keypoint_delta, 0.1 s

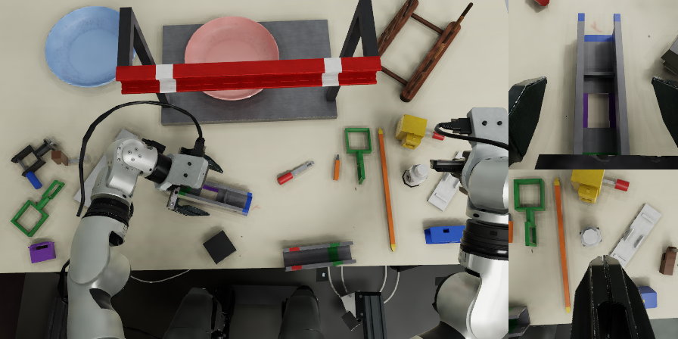R 316 669 203, 1 90 44, 100 1 -2, 0. L -79 786 190, 74 64 -21, -27 0 -96, 79. Camera 830, 0 96 28, 100 0 0

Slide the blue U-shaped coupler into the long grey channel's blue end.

R500500500 L516515496499501505497500496
